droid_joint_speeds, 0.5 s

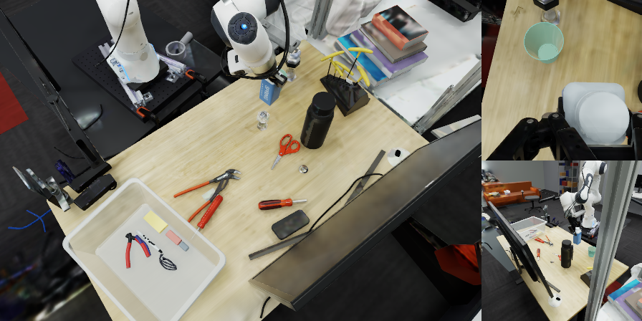R joints 68 7 -58 -132 45 131 69, 497 186 219, -2 46 -89, 100 0 -2, 52. Camera 900 -415 1029, -31 34 -89, 75 67 0

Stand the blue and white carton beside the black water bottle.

[-0.11, 0.39, 0.17, 0.13, 0.53, 0.14, 0.10, 0.86]
